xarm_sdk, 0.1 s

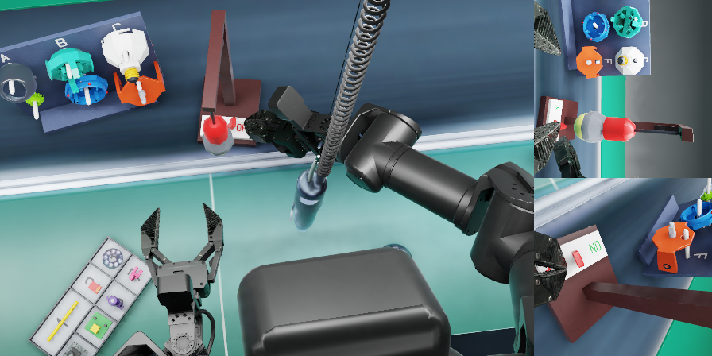R 535 36 55, 46 61 -64, 80 -60 0, 0. L 341 170 197, 98 0 -20, 0 -100 0, 76. Camera 69 50 1217, 29 -3 -96, -11 -99 0
right.set_servo_cartesian([534.8, 35.5, 54.9, -179.7, -50.1, 52.8])
right.set_gripper_position(0)
left.set_servo_cartesian([341.2, 170.4, 197.0, 179.9, -78.4, 0.1])
left.set_gripper_position(680)

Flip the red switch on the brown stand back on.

right.set_servo_cartesian([535.8, 36.1, 55.3, -179.9, -50.1, 52.9])
left.set_servo_cartesian([341.2, 170.5, 197.0, 179.8, -78.4, 0.1])
left.set_gripper_position(682)
